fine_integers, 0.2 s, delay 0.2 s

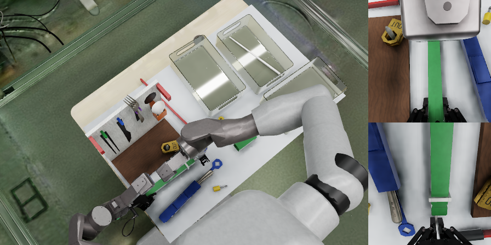R 276 -173 20, -3 -10 -99, 100 -8 -2, 3. L 289 29 19, -4 -65 -76, -100 5 1, 23. Camera 109 34 1206, 23 -20 -95, -64 -77 0
27604,-17265,1981,22588,20965,-1381,338,28901,2885,1881,17657,-18441,6357,2287

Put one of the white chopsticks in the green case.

27780,-16620,1901,22582,20941,-1369,0,28892,2875,1883,17638,-18438,6357,0
